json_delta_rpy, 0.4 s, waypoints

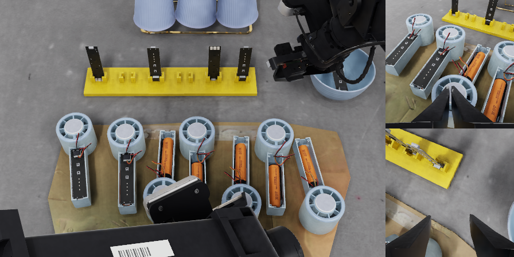R 513 -157 95, 26 37 -89, 43 -87 -23, 39. L 283 40 94, 77 44 -47, 49 -87 -1, 0. Camera 2 -1 700, 55 1 -83, 1 -100 0

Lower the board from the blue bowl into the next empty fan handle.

{"right": {"position": {"x": 40.0, "y": -96.7, "z": -11.3}, "rotation": {"roll": -9.2, "pitch": -0.7, "yaw": -17.5}}, "left": {"position": {"x": 0.0, "y": 0.1, "z": 0.1}}}
